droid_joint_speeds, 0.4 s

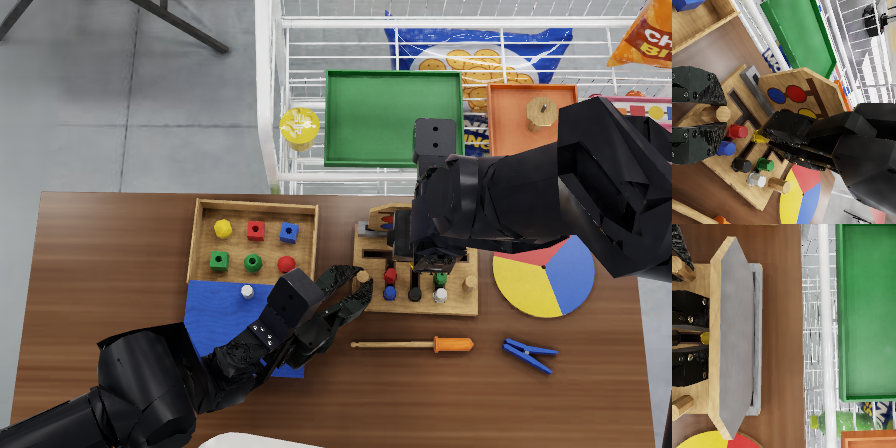R joints -115 -8 158 -99 178 7 -23, 429 -125 47, 10 -1 -99, -5 -100 1, 13. L joints -24 41 -67 -113 46 25 19, 398 -50 50, 56 -62 -55, -74 -67 1, 16. Camera 148 -12 1070, 31 0 -95, -2 -100 0

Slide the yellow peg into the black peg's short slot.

[0.00, 0.00, 0.00, -0.01, 0.00, -0.01, 0.00, 0.70, 0.00, 0.00, 0.00, 0.00, 0.00, 0.00, 0.00, 1.00]
